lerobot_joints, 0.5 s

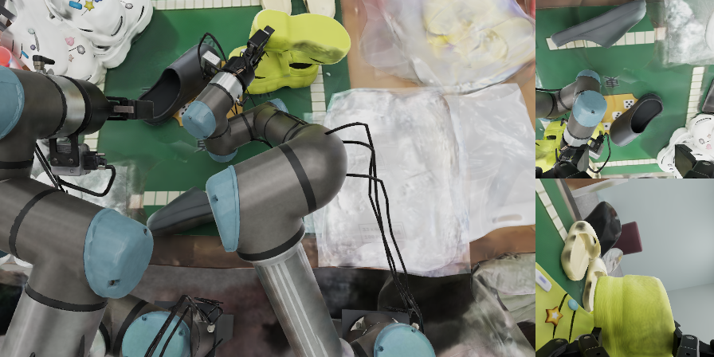R joints 118 -38 86 -213 -144 -244, 722 58 183, 88 -46 -16, 3 -27 96, 64. L joints 72 -126 111 -103 -82 -15, 380 283 421, 48 -1 -87, 2 100 0, 88. Camera 74 6 975, 33 4 -94, 5 -100 -2
{"right_j1.pos": 118.0, "right_j2.pos": -37.6, "right_j3.pos": 86.3, "right_j4.pos": -212.9, "right_j5.pos": -144.4, "right_j6.pos": -244.3, "right_grip.pos": 74, "left_j1.pos": 71.6, "left_j2.pos": -125.8, "left_j3.pos": 110.8, "left_j4.pos": -103.2, "left_j5.pos": -82.0, "left_j6.pos": -15.2, "left_grip.pos": 100}

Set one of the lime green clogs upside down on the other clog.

{"right_j1.pos": 118.2, "right_j2.pos": -36.8, "right_j3.pos": 85.9, "right_j4.pos": -213.4, "right_j5.pos": -144.2, "right_j6.pos": -244.4, "right_grip.pos": 29, "left_j1.pos": 71.6, "left_j2.pos": -125.8, "left_j3.pos": 110.8, "left_j4.pos": -103.2, "left_j5.pos": -82.0, "left_j6.pos": -15.2, "left_grip.pos": 100}
